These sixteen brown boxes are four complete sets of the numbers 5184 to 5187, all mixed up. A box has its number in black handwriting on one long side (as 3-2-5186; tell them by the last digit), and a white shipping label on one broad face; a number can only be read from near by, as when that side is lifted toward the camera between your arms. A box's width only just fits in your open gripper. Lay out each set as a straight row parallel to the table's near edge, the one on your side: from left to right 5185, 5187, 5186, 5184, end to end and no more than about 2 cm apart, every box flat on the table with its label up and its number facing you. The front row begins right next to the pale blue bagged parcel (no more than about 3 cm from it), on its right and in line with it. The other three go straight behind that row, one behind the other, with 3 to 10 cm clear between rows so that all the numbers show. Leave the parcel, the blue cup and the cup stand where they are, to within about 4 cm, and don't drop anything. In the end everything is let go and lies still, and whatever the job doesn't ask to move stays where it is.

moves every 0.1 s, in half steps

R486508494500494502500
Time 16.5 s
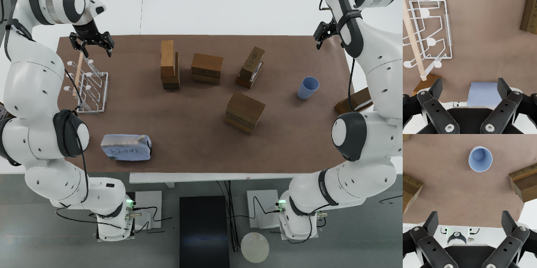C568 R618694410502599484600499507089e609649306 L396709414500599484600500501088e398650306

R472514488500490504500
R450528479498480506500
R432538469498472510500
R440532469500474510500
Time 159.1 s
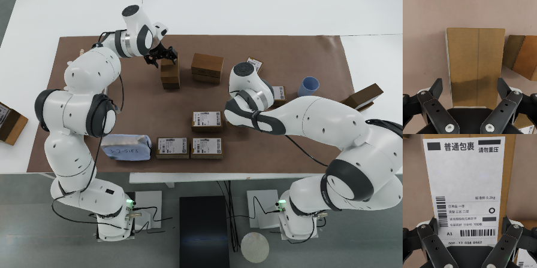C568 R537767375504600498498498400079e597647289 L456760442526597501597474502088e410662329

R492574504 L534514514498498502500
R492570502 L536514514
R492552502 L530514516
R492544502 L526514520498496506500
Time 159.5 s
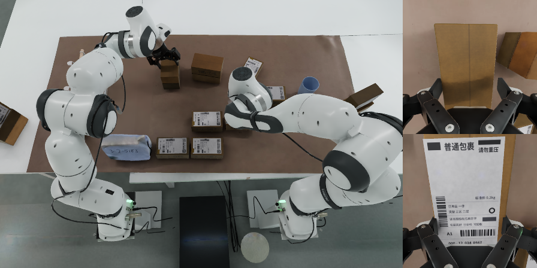C568 R537774375504600497498497400079e596647294 L459760441525597501597475501088e411662329

R492538502 L524514522498496508500
R492536502 L524520524498496508500
R494538500 L524524522498494508500
R494534500 L520522522498494506500
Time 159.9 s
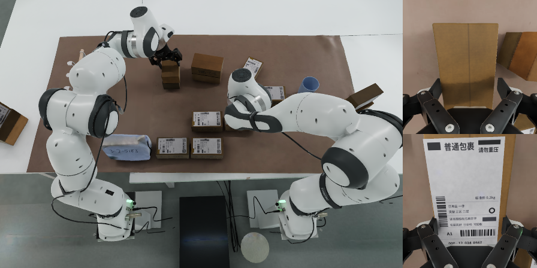C568 R537776375504600498498498400079e596647296 L461761441522597501597478501088e412662330

R494532500 L518524522498494506500
R494530500 L518526524498496506500
R494526500 L516526524498496512500
R494524500 L516526524498494516500
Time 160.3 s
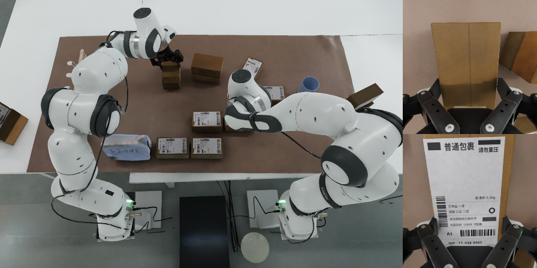C568 R537777375504600497498498400079e596648297 L461763441519598501598481501088e413663331

R494522500 L516522524498494522500
R494522500 L514518522498494526500
R494522500 L512516520496494528500
R496520498 L508514518496494528500
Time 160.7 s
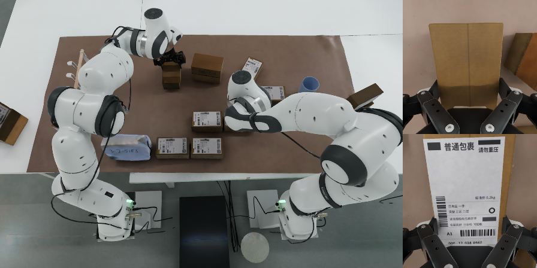C568 R536779375504600498499498400079e595648298 L462765441508600501600492501088e416665332

R496514498 L506512518496494520500
R498506500 L504510520496494514500
L504508520496494508500
L502508518496494506500
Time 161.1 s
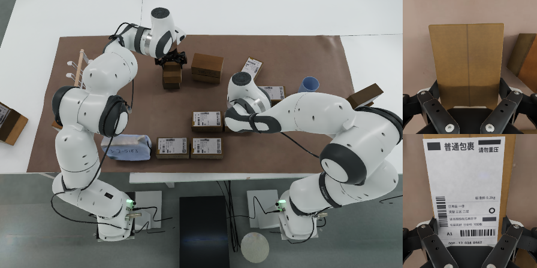C568 R536780375503600498499498400079e595648299 L462765441502600501600497501088e418666333

L502508516498494506500
L504508514498494506500
L506506516498496504500
L508502516
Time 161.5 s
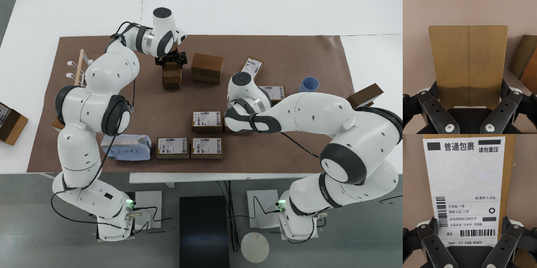C568 R536780375503600498499499400079e595648299 L462767442500600499600500503088e419668334

L506496514
L502494508
L500494502
L500494498
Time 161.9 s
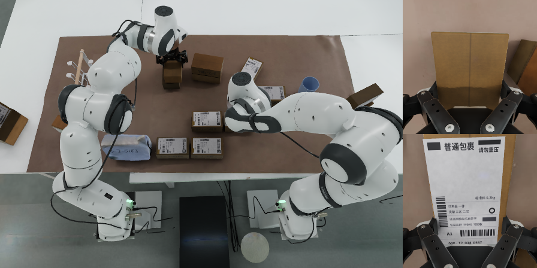C568 R536780375503600498499499400079e595648299 L463766444500600499600500504088e420670336

L498496496
L498498494
L498498494
L498498494
L498498494
L498498494
L498498494
L498498494
L498498494
L498498494
L498498494
L498498494
hold
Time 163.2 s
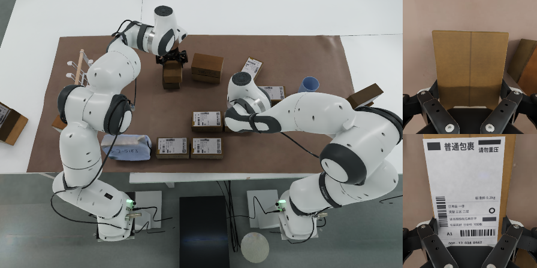C568 R536780375503600498499499400079e595648299 L463766443500600499600500504088e419669335

hold
hold
hold
L502502504
L502502504
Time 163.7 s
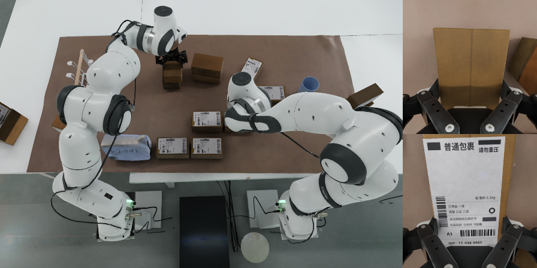C568 R536780375503600498499499400079e595648299 L462766443500600499600500504088e419669335

R500500500500500500514 L502500504502500500460
R500500498500500500510 L502500504502500500460
R500492498500500500510 L502492504502500500460
R500482496500500500508 L502488504500500500460
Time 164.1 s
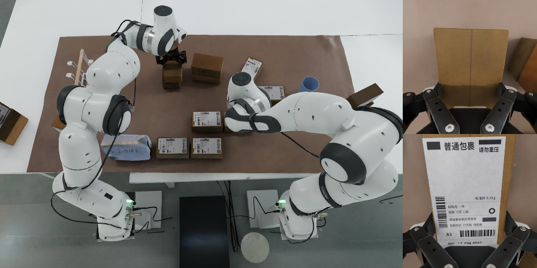C568 R536780375503600498499498400089e595648299 L462765443500600500600500504079e419668335

R500464496500498502500 L504474500500500498460
R498448496 L504458498500502494460
R496428498502492508500 L510438490496502488490
R494412498504486512500 L514424482494504480490
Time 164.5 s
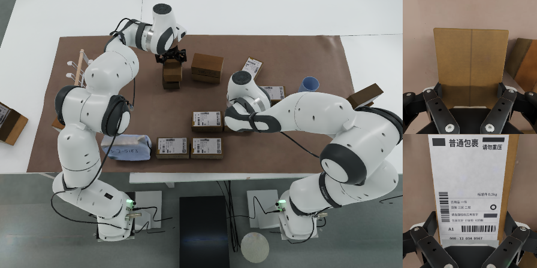C568 R535778376501600500500500400089e596648298 L463761443502600500600498503079e418667333

R494404496504478520500 L522418470490508468490
R494400494506472524500 L528416462487510458490
R492404492510466530500 L529420454485510452490
R490410486512462534500 L531424448485510448490
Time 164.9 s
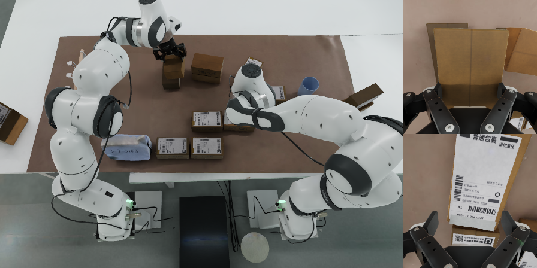C568 R532768379490599502513504401089e597647291 L467750439520598495598480500079e414663330

R488416484516462536500 L533428444487510446490
R486420486520462538500 L535426442487510444490
R484422486522462538500 L535428438489510444490
R482422486524462538500 L535428438489512444490
